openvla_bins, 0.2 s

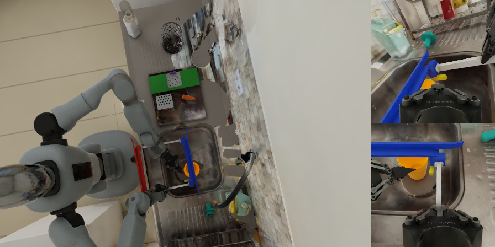R -95 367 1415, 40 3 92, 20 97 -12, 10. L -17 284 1434, 59 72 36, -81 51 30, 0. Camera 1456, 1 -9 -100

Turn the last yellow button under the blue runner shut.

128 128 128 128 128 128 0 128 130 132 128 129 125 0
